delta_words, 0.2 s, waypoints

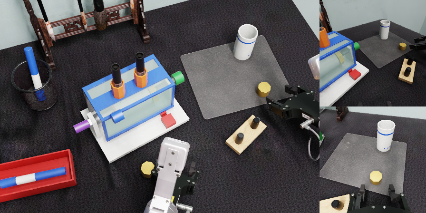R 277 785 454, -45 53 72, 85 1 53, 47. L 39 778 284, 25 54 80, 96 0 -29, 48. Camera 840, 0 88 48, 100 0 0

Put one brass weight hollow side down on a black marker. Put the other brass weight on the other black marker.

R right 0 open 1 L left 43 down 4 near 24 ccw 4 open 1
